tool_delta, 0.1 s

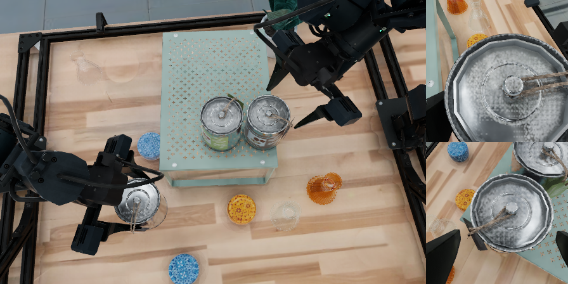R 119 525 264, -53 79 -31, -52 -1 86, 80. L -132 573 101, 69 70 -15, -22 0 -98, 74. Camera 775, -1 94 35, 100 2 0

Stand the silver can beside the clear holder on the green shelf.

R490479484496505506501 L533457478503501498459
